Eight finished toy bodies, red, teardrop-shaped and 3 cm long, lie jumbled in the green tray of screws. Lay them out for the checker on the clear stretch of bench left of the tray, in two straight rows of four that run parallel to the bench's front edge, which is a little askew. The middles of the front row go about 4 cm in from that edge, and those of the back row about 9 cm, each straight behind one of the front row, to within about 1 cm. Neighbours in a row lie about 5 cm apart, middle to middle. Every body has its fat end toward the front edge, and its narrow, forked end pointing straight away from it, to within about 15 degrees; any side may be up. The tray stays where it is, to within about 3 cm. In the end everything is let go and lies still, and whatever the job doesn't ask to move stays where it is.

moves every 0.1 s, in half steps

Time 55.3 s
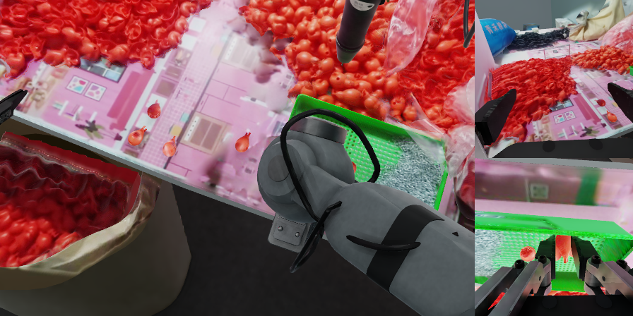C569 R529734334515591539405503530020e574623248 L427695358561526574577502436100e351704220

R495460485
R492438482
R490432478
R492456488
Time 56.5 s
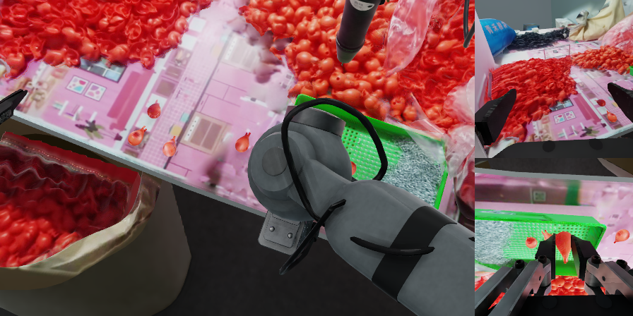C569 R523723329512593536405501531020e574618246 L427695358561526574577502436100e351704220

R448494520493502508490
R453496522494502505490
R439500520488502508490
R428498525488502508490
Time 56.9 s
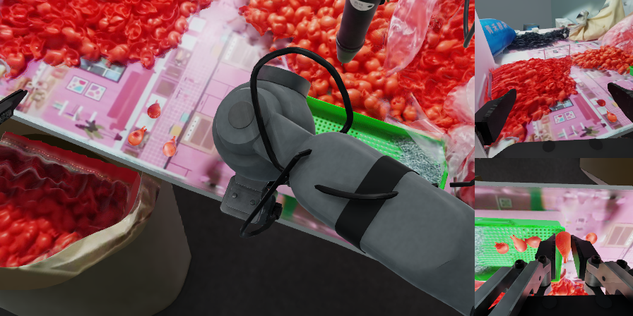C569 R511722332508596528405498532020e567617256 L427695358561526574577502436100e351704220

R432500525488504508490
R431502523487504510490
R454502519490502507490
R458506520490502507490e465498534
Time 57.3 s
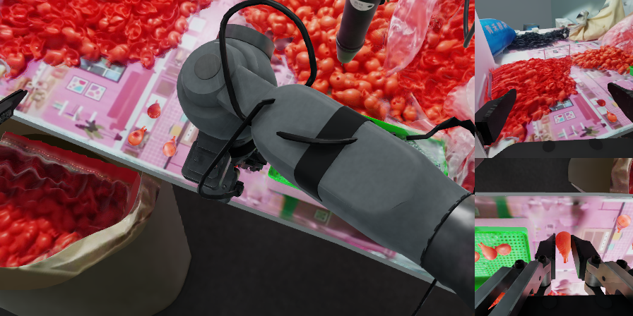C569 R499723335502598519406495534020e559618265 L427695358561526574577502436100e351704220

R450512517485504511490e459502539
R455516517483506510490
R464520517483506510490
R471524514483506510490
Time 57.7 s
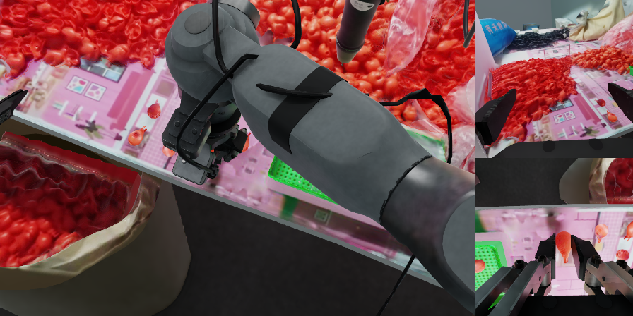C569 R489727337495600506407493537020e552621273 L427695358561526574577502436100e351704220

R477526513483506510490
R485524511483506510490
R489524510483506510490
R493522508483506510490
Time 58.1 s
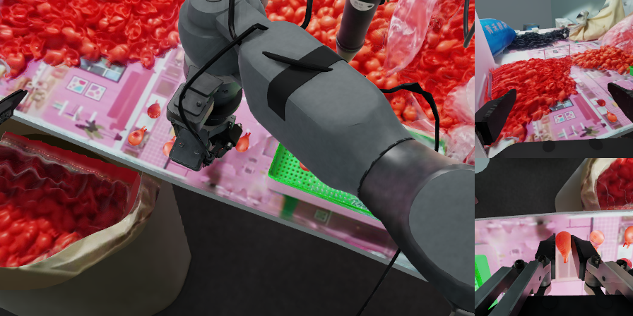C569 R486732337487599493409491541020e548627277 L427695358561526574577502436100e351704220

R494522505483504510490
R496522506485504509490
R498520505486504509490
R500516504487504506490
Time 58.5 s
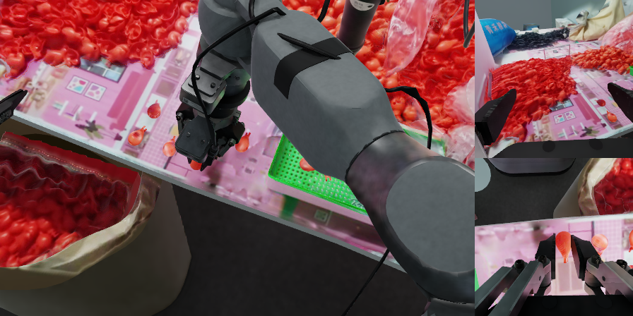C569 R485735337480596482411490544020e545633280 L427695358561526574577502436100e351704220

R500516504495504503490
R498516505
R500518500
R500512500
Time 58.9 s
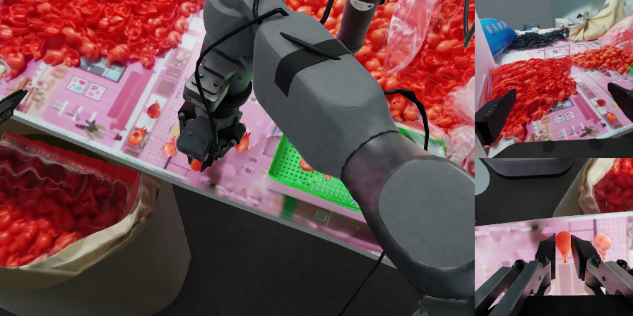C569 R485738337479596482412490545020e544635281 L427695358561526574577502436100e351704220

R500506500e493496503
hold
hold
hold
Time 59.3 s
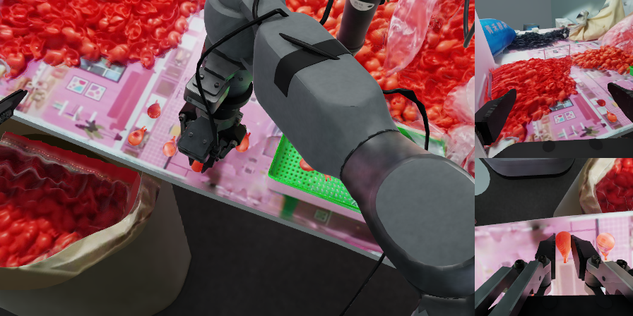C569 R485738337479596482412490546020e543635281 L427695358561526574577502436100e351704220

hold
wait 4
R500500500500500500514
R500500500500500500511
R501498502500500500507
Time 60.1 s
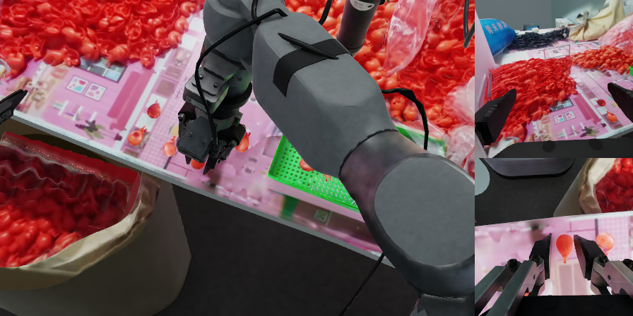C569 R485739337479596482412490546029e543635281 L427695358561526574577502436100e351704220

R501494502
R505474506
R511456510
R527442516501514493500
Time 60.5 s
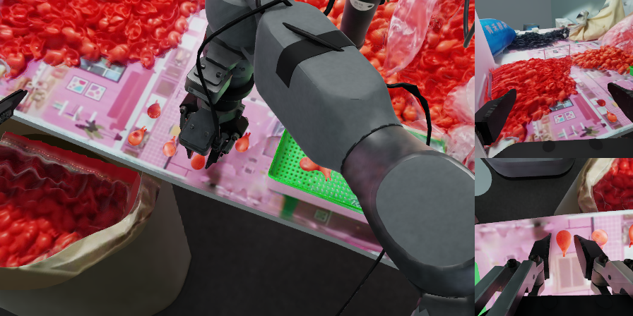C569 R487733338480596481412491547029e544632281 L427695358561526574577502436100e351704220

R540438514502526486500
R558454506503530483500
R569474496501528484500e520444473
R549492492499518489500e509458482
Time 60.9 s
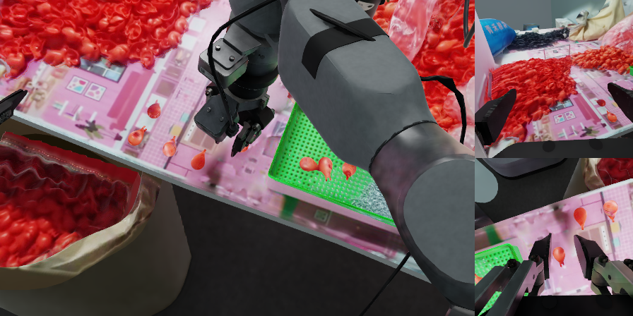C569 R498725339487598486423499563029e547623277 L427695358561526574577502436100e351704220

R548496493503520488500
R553500491504528485500
R559498490503530483500
R549498490504530485500e509462478
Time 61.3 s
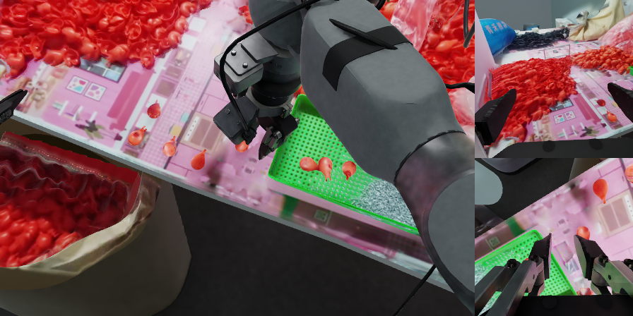C569 R508725338495599490437504578029e550617273 L427695358561526574577502436100e351704220

R540500492504532485500e506460480
R541500489506532484500
R533500491507532486500
R529500491507530486500
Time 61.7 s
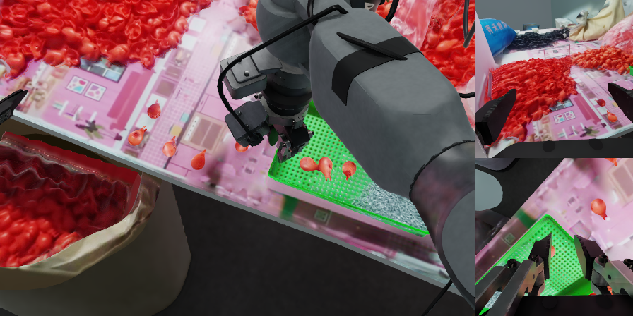C569 R516725337504600495459506591029e552611269 L427695358561526574577502436100e351704220

R523500492507530488500
R521500492508532489500
R521502492508532489500
R519502493508532489500
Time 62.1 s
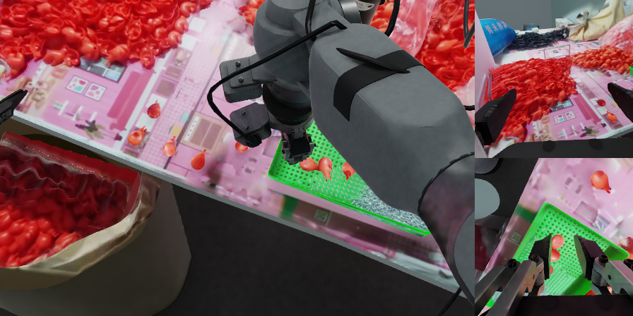C569 R521725336512599500482502598029e553608266 L427695358561526574577502436100e351704220

R510500493504518494500
R508500494505514496500
R512502497508522494500
R513502494506520493500
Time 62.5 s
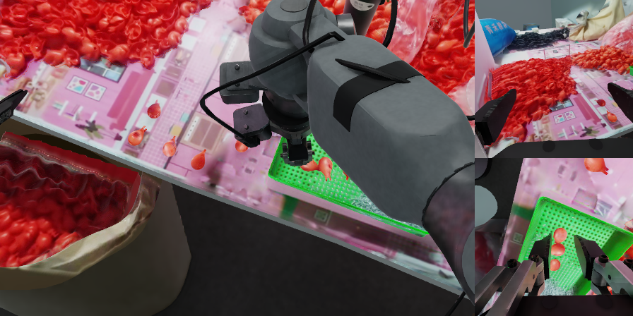C569 R524725335517598503497498600029e554607265 L427695358561526574577502436100e351704220

R510504493506518495500
R512506497510522493500
R508506494508520494500
R500502496504510498500e491486500
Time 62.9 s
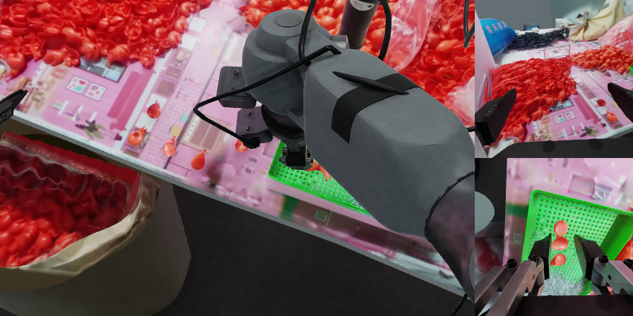C569 R526726335522597506510492599029e555607264 L427695358561526574577502436100e351704220

R498502496e489486501
hold
hold
hold
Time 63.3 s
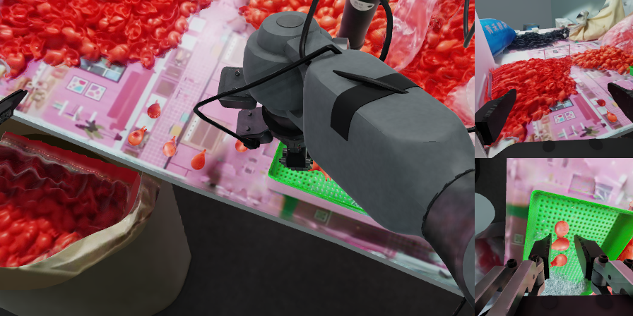C569 R526726335522597506511492599029e554606264 L427695358561526574577502436100e351704220

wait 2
R501518502
R504538505
R507544501
R509536500e486504513
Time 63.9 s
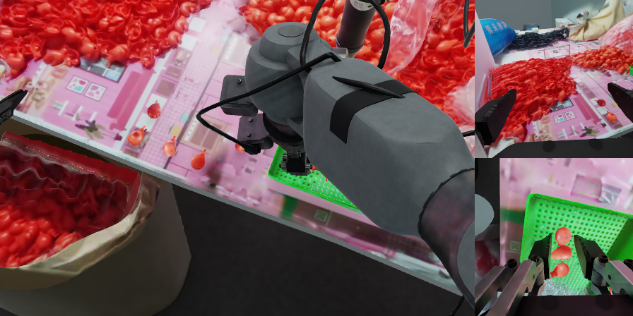C569 R526733335521598506511492599029e554608266 L427695358561526574577502436100e351704220

R505522502e481492511
R508512503
R506504504500500500482
R503502501500500500482
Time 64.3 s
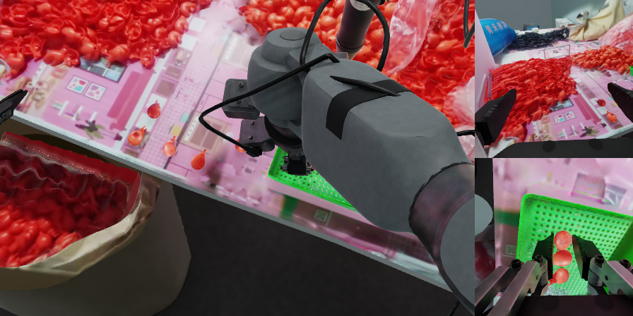C569 R527735336522597506510492599021e552607267 L427695358561526574577502436100e351704220

R502500499500500500487
R502500499500500500494
R502500499500500500494
R503500501500500500494
R499480498500500500504
R494458496
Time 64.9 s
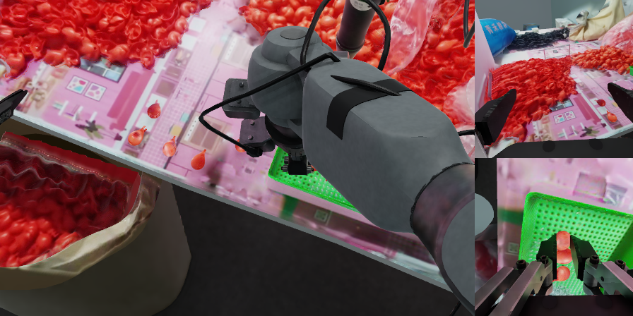C569 R527733335522597505510492599018e551606267 L427695358561526574577502436100e351704220

R488440499e478450486
R487434500e474444483
R496458502
R500486500
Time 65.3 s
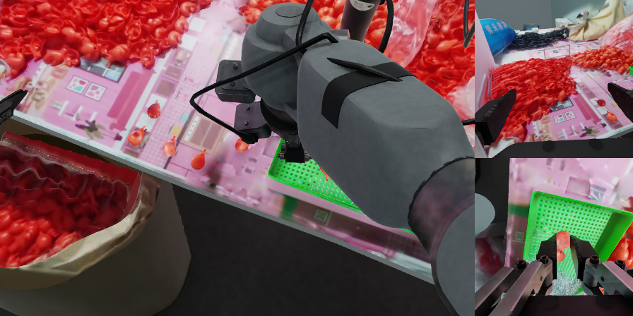C569 R525723335522597506510492599018e548598264 L427695358561526574577502436100e351704220

R498502496
hold
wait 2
R469500510498486501500
R442498523498472501500
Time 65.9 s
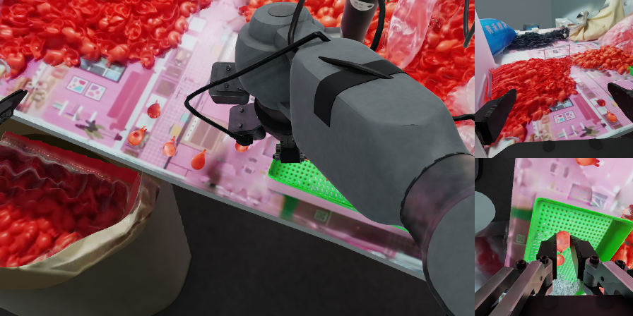C569 R521723336521598506504493600018e546598265 L427695358561526574577502436100e351704220

R451496523500478500500
R456498523501482502500
R445500528501480502500
R430500530500476500500
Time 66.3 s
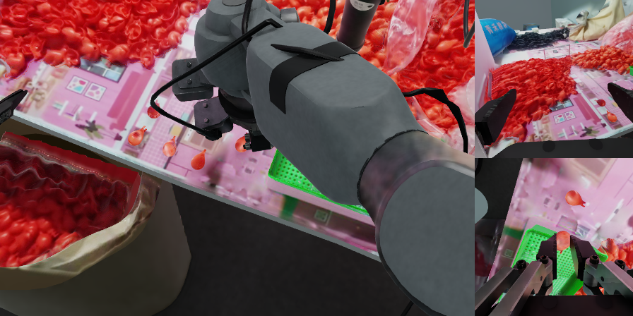C569 R510723341519598509488493599018e540599270 L427695358561526574577502436100e351704220

R457498520500486500500
R459498521503484501500e497522517
R447498527503476501500e495530522
R436500523499478503500
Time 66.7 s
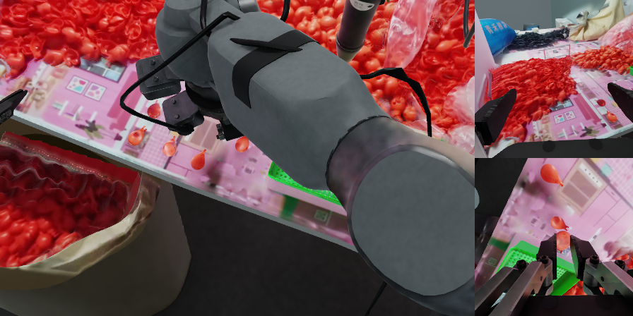C569 R500723345517598512474493596018e537603274 L427695358561526574577502436100e351704220

R439502526501474502500
R442504532503466501500e485534525
R444510526503464501500e494542525
R444516522501466502500
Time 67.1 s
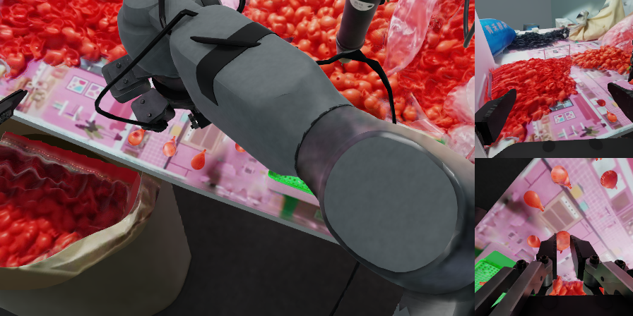C569 R489724351514598517451492587018e533608279 L427695358561526574577502436100e351704220

R458518518502464499500
R466520516502464499500e502540514
R476522511502466499500e517546512
R475524507503466501500
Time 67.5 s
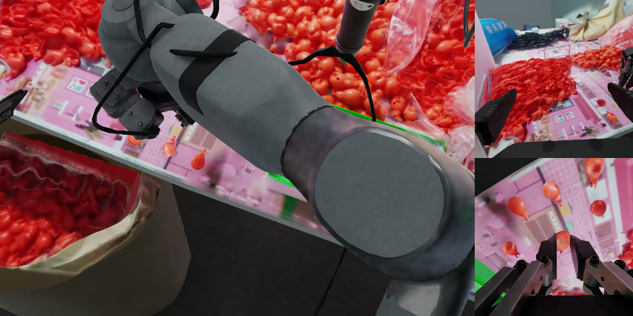C569 R482729355510597521429492570018e533615282 L427695358561526574577502436100e351704220

R486520507504466500500
R490522502504466498500e521532501
R496524500503464496500e527540501
R490524498502464499500
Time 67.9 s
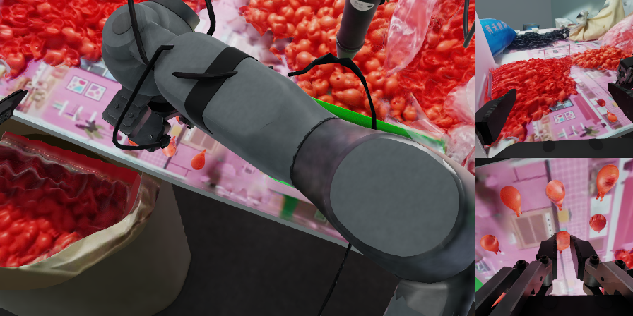C569 R480733357505596526413491549018e536620282 L427695358561526574577502436100e351704220

R493518499504468498500
R500516500504474498500
R502514499504478498500e525536497
R502514499502490499500e526546499
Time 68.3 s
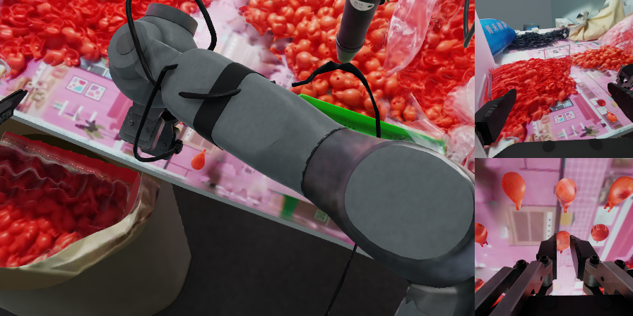C569 R480736357502595530406492532018e538623282 L427695358561526574577502436100e351704220

R493518494
R496514500
R501506502
R502502504e506518499
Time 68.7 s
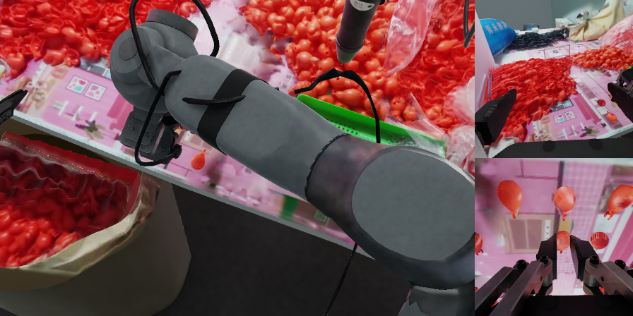C569 R479737357501596529405492532018e540627282 L427695358561526574577502436100e351704220

Re506518499
hold
hold
hold
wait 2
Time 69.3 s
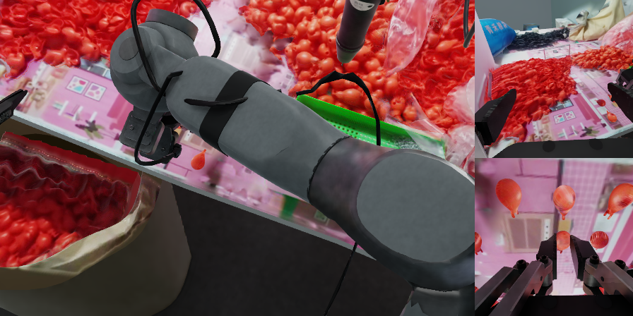C569 R479737357501596529406492532018e540628282 L427695358561526574577502436100e351704220

R502502499500500500514
R502502499500500500512
R502500499500500500509
R500494500e512524497
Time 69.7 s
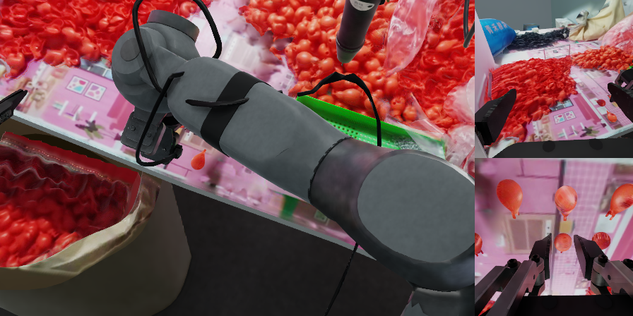C569 R479738357502596529406492532029e541629282 L427695358561526574577502436100e351704220

R499472494e519516493
R493454486
R510436480500514504500
R532430474499530507500
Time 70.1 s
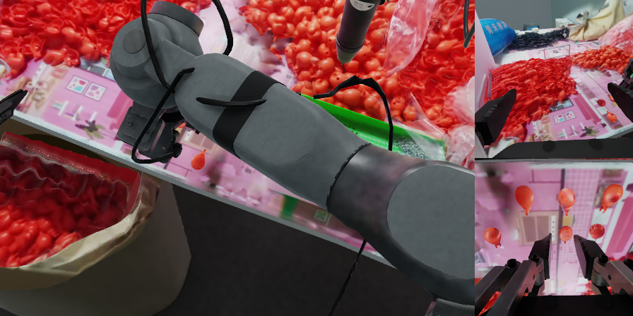C569 R482729353502596528409490540029e546628279 L427695358561526574577502436100e351704220

R553454475499530507500
R561480476498524505500
R567494473498524505500
R542496485499514503500
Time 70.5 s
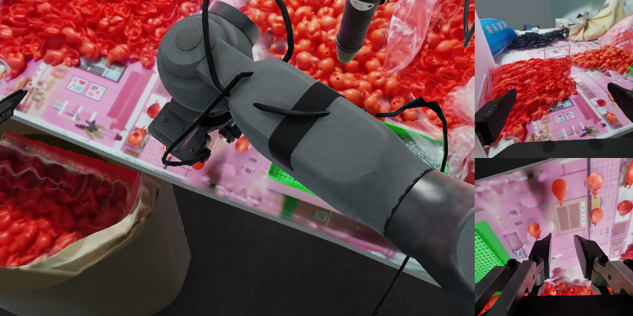C569 R494725349503596527418487556029e556626271 L427695358561526574577502436100e351704220

R541498483499514503500
R554498479498522505500
R564498481498524505500e535482462
R561498480498528505500e530480461
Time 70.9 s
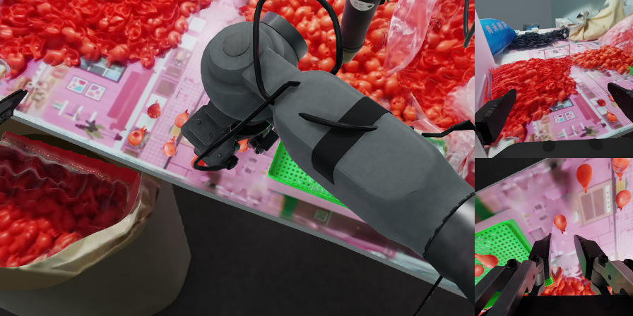C569 R505725345504597525428485568029e562625265 L427695358561526574577502436100e351704220

R567496478498532505500
R543498484499520503500
R533500487497522504500
R539498484499530507500
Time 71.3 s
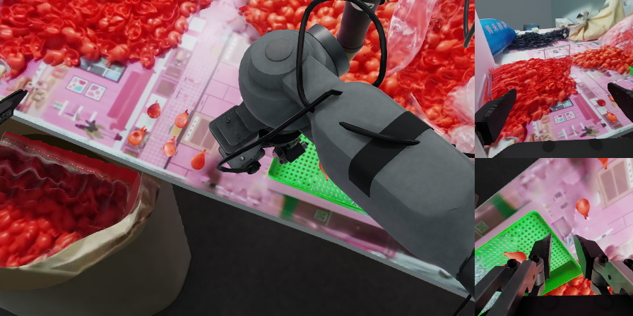C569 R515725341505597523443484581029e567624259 L427695358561526574577502436100e351704220

R549498486499536507500
R538500487497536508500e515490475
R530500488497536508500e509490482
R536498492500538504500
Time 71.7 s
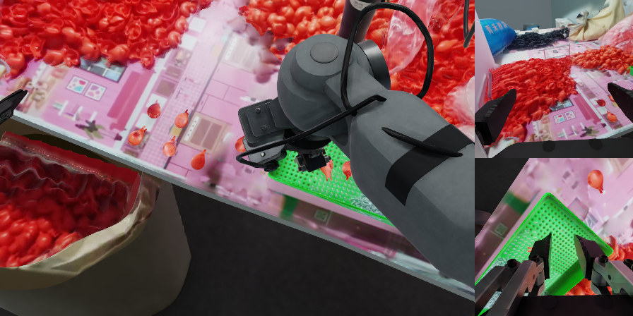C569 R524725338506598520468483593029e571624253 L427695358561526574577502436100e351704220

R528498494498536505500
R521500492498536505500
R520500495498536505500
R517500494499536507500
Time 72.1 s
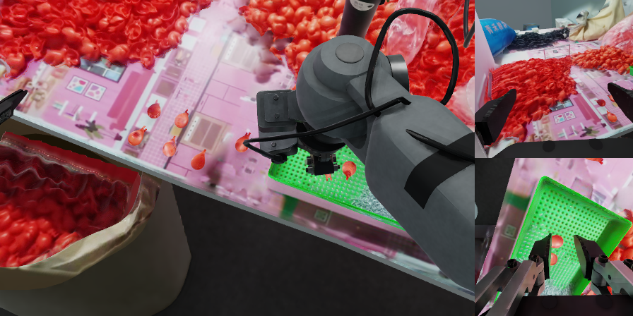C569 R528725336508598517495484599029e573625251 L427695358561526574577502436100e351704220

R510498498500522504500
R508500498499518503500e500488496
R510500498500522504500e498484496
R514500498501522502500
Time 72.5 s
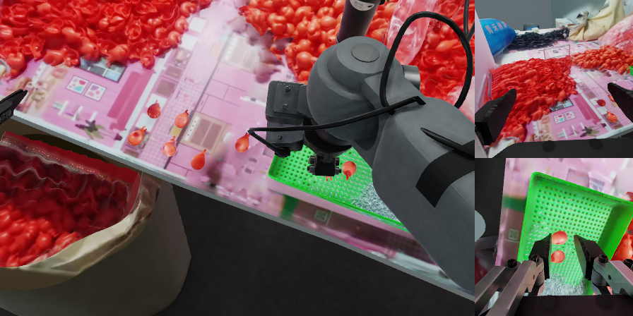C569 R530726335507599515511484598029e573624250 L427695358561526574577502436100e351704220

R514502498499524503500
R509504496499526503500
R510504498500524504500
R511500499502558508500e422348521
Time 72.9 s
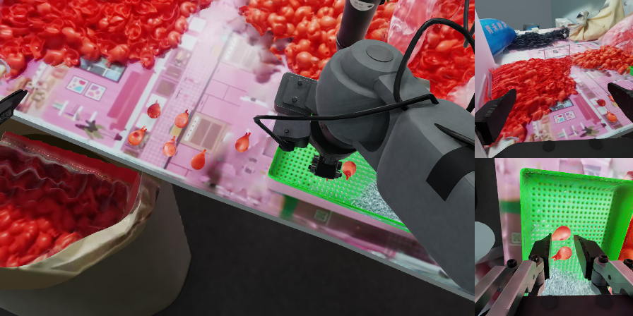C569 R530727334505599513530486594029e571618250 L427695358561526574577502436100e351704220

R509498500503596512500e381312534
R528494502502628510500e366318534
R547492500503654512500e369346526
R557490500501674513500e385376519
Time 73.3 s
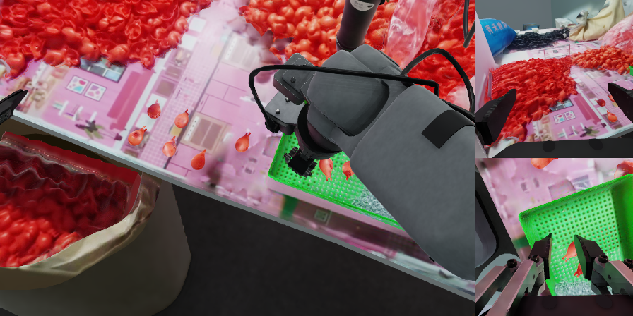C569 R524728334499599513568492573029e559600254 L427695358561526574577502436100e351704220

R563490497500692513500e399398514
R566492489497660508500e418422510
R567494482495626503500e439442507
R560496476492590497500e455460503
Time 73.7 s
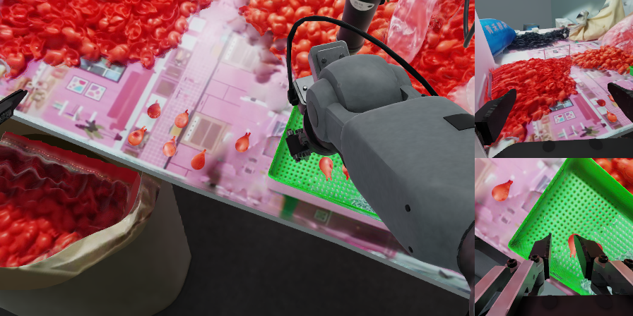C569 R527727335500599513598497519029e551591256 L427695358561526574577502436100e351704220

R543498478494554496500e472476502
R516498492498514496500
hold
hold
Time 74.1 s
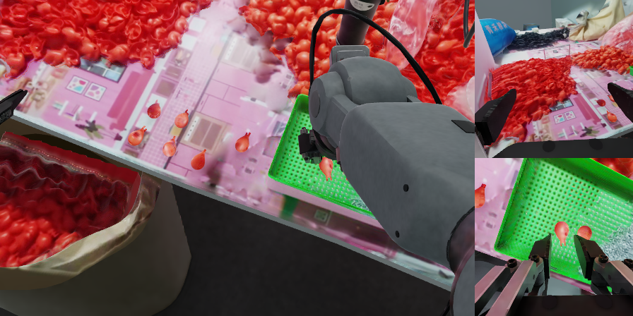C569 R530727333504599511600496505029e548589256 L427695358561526574577502436100e351704220

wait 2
R499518503
R501538506
R503544505
R504536505
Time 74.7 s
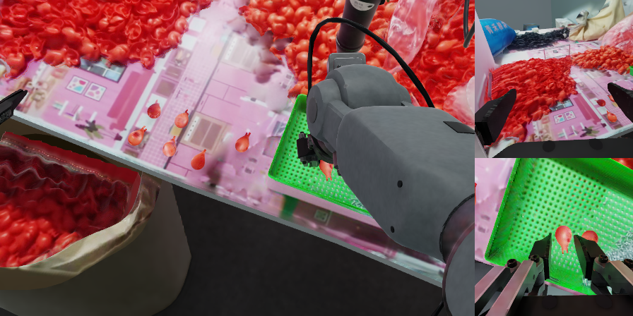C569 R530733334504599511600496505029e548592259 L427695358561526574577502436100e351704220

R502522504
R501514502
R499506503500498500482
R501502502500500500482
